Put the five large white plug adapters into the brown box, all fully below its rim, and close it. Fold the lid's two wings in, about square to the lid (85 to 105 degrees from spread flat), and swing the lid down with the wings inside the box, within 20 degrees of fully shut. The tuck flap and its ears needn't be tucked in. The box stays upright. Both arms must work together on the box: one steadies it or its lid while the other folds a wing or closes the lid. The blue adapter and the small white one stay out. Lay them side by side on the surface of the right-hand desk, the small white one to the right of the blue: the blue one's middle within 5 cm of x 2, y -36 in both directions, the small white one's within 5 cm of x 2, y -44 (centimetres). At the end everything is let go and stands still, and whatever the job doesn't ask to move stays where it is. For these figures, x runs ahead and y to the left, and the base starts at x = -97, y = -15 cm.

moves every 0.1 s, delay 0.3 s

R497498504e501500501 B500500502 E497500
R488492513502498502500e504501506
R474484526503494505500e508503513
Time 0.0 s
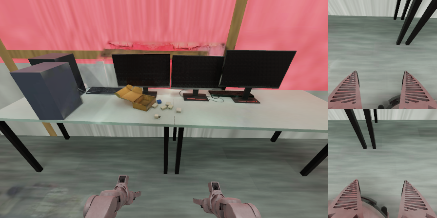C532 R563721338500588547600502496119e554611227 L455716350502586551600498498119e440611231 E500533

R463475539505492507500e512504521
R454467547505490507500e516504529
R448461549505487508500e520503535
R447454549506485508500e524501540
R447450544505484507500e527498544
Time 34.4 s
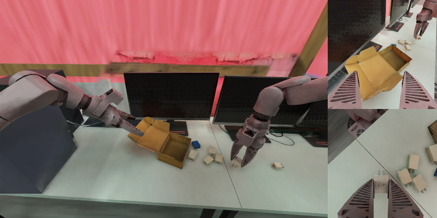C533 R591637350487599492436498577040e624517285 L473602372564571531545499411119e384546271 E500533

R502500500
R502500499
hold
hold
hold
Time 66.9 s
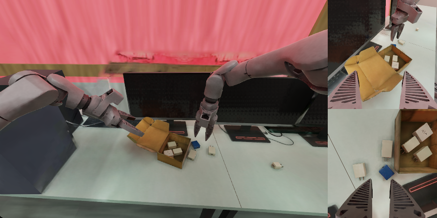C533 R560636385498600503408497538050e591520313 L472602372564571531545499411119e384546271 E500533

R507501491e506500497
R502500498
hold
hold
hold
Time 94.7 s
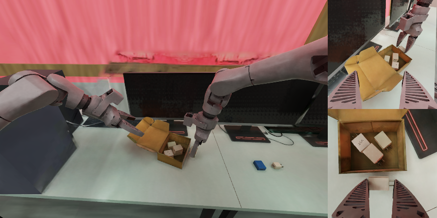C533 R543640368489599507547499588069e597518310 L472602372564571531545499411119e384546271 E500533

R499481501
R498481501
R498483501
R499489501
R499494501
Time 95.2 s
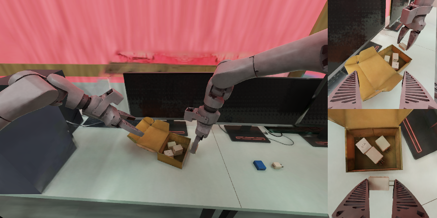C533 R543632368489599507547499588069e597514309 L472602372564571531545499411119e384546271 E500533

R499496501
R499496501
R499497501
R499497501
R499497501
R500498501
hold
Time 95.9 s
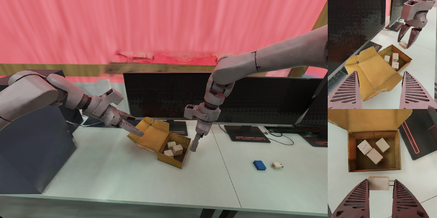C533 R543630368488599507547499588069e597512309 L472602372564571531545499411119e384546271 E500533

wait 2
R490500503501496500500e494500503
R465502511502487501500e477502511
R435505514502476502500e456506518
R420508503500469501500e443509519
R425510491499468499500e445511515
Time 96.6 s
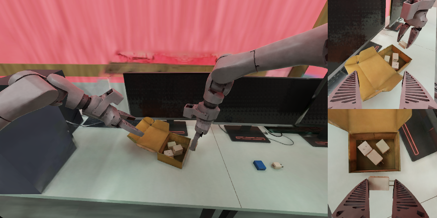C533 R538629371488599508541498591069e592513311 L473602372564571531545499411119e384546271 E500533

R448509487499477499500e460510508
R476506491499490499500e482505503
R494503497
R498502499
R499503499
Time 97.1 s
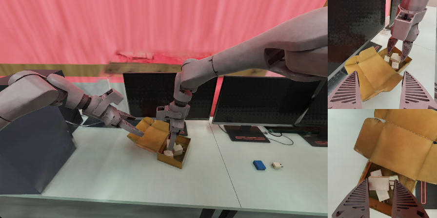C533 R510631371486599502502499600069e575515317 L472602372564571531545499411119e384546271 E500533

R500503499
R500502499
hold
hold
hold
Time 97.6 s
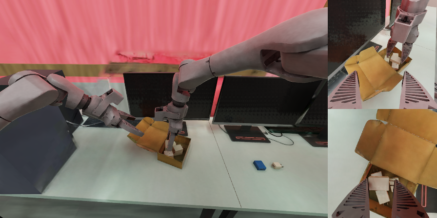C533 R510632371486599502501499600069e573516317 L472602372564571531545499411119e384546271 E500533

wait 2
R500506500
R500512500500499501500
R500515501
R501514501
R502514501
R502512501
R502509501
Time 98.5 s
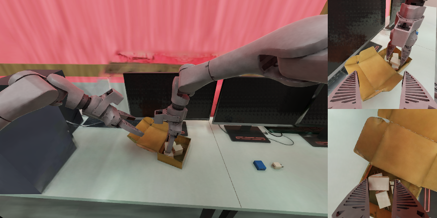C533 R509636371485599501500499600069e573519318 L472602372564571531545499411119e384546271 E500533

R502508501
R502505501500499500514
R502503501500499500508
R502501501
R503501501
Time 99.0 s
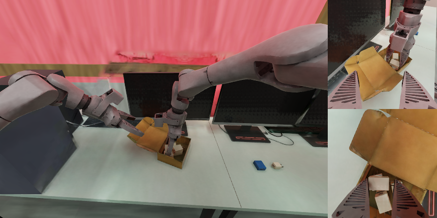C533 R509640371485599501500499600073e573521318 L472602372564571531545499411119e384546271 E500533

R503501501
R502501500
R501495500
R501489500
R501484501
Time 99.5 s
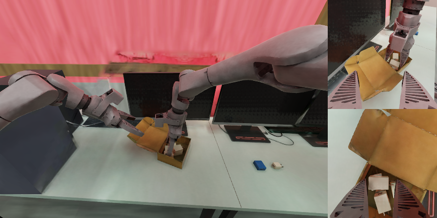C533 R509640371485599501499499600077e573521318 L472602372564571531545499411119e384546271 E500533

R501482501
R500482501
R499486501
R499491501
R499495500
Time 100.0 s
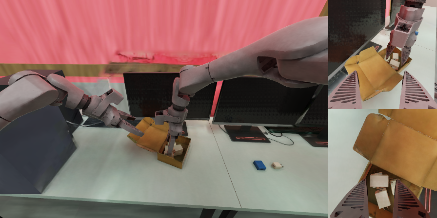C533 R510635371485599501499499600077e573518318 L472602372564571531545499411119e384546271 E500533

R499497500
R499497500
R499497500
R499498500
hold
hold
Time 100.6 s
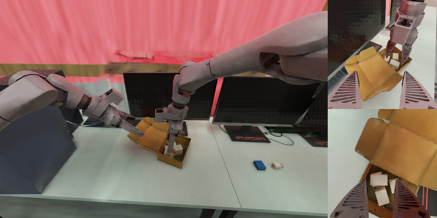C533 R510633371485599501499499600077e575517317 L472602372564571531545499411119e383546270 E500533

hold
R502499494500504503495 L501504496501498498495
R505499489500507507495 L502508492503497496495
R509499488501509509494 L505516485502497496494
R508499489501509509494 L505520483500497496494
R508499488501509509494 L506518484500498495494
R508499488501508509494 L506517484501498495494
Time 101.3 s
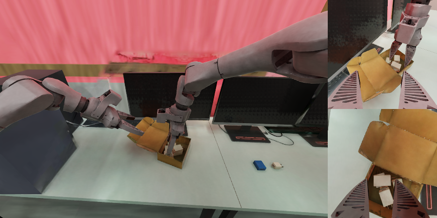C533 R510633367477597503507499600071e583516315 L472603371565567537549501413112e383549264 E500533

R507499488501508509494 L506516484502497495494
R505498489502509509494 L507516484501497495494e503522474
R506499488502509509494 L507517484501497495494
R507500488502508510494 L505515487502497496494
R507500487502509510494 L505514487502497496494
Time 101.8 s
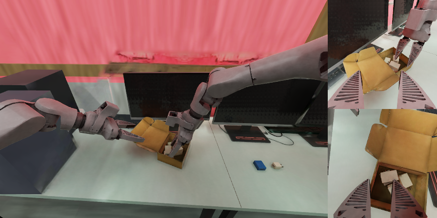C533 R513633360464593510522498597058e601518307 L474608365568560543554499416100e382556252 E500533

R506500487502509509494 L504513488503496496494
R506503486502508509494 L504513488503496496494
R506505486502508509494 L504513487503497495494
R505510490502506506494 L503512488503497496494
R503514494501504503494 L503512489503496496494
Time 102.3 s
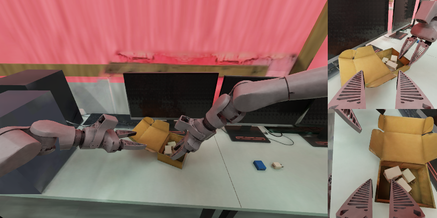C533 R515632354452585520536499593046e616523296 L475614360569553550559499419088e384565240 E500533

R501516497500502501494 L503511490503496496494
R500516498500500501494 L502511491503497497494
R501516499500500500494 L502510492502497497494
R501511497499500500494 L502506494501498498494
R500506498500500500494 L501507496501499499494
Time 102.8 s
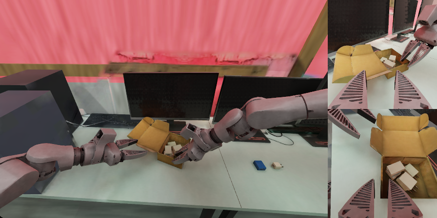C533 R516637352448582525542499591034e622528290 L476620356569545556563500423076e387571229 E500533

R500503499500500500494 L501508498501499499494
R500503499500500500494 L501510498501499499494
R500503498500500500494 L499507499501499500494
R500503498500500500494 L499506500500499500494
R500502499500500500494 L499507501500500500494
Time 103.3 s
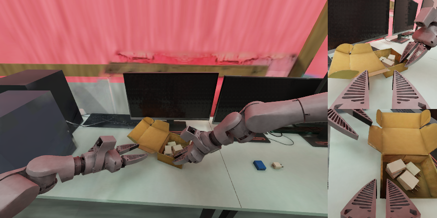C533 R516639352448582525542499591022e621530290 L478623353570542558565499424064e389573224 E500533

R500501500500500500494 L499506501500500501494
R500501500500500500495 L500504502501500501494
R500501500500500500495 L501505501501500500494
R500500500500500500495 L499505502500500500494
R501500500500500500495 L499505502500499500494
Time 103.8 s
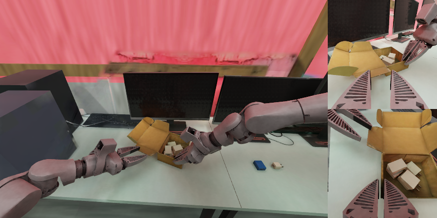C533 R516640351448582525542499591011e621530290 L478626353569542559565499424052e390574224 E500533

R501500500500500500495 L500504502500500501494
R500500500500500500495 L500504502500500501494
R500500500500500500495 L499504502500500501494
R501500500500500500507 L499504501500500500494
L499503501500499500494
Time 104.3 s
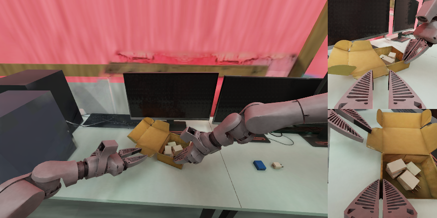C533 R516640351448582525542499591006e621530290 L478627354569542559565499424040e390575225 E500533

L500501502501500501494
L501501502501500501494
L502500502500500500494
L501500503500500500494
L501501503500500500494
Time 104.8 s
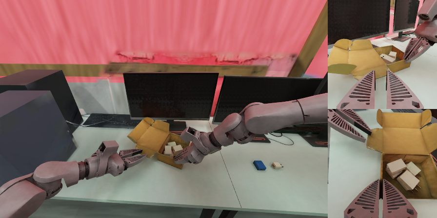C533 R516640351448582525542499591006e621530290 L479628354569542559565499424028e391575225 E500533

L501502502500500500494
L501502502500500501494
L501502502500499501494
L501502502500499501494
L502501501500500500495
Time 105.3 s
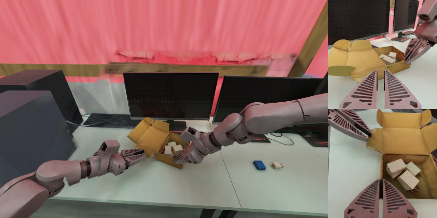C533 R516640351448582525542499591006e621530290 L480628355570541559565499424015e391576226 E500533

L500500501500500500495
L499500501500500500495
hold
hold
hold
